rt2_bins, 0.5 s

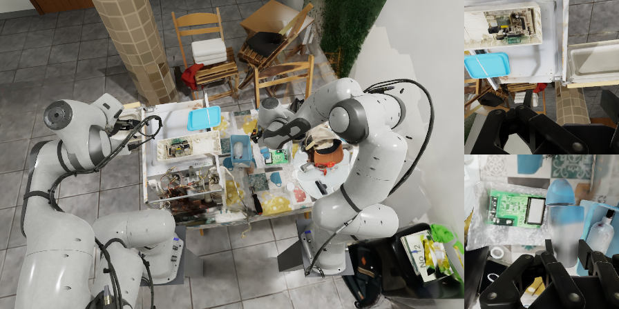R 487 -147 201, 4 -1 -100, -13 99 -2, 39. L 352 407 593, 49 -2 -87, -1 100 -3, 88. Camera -174 32 1330, 47 -1 -88, -5 -100 -2

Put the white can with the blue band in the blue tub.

0 150 174 122 129 123 116 255 128 128 128 128 128 128 0
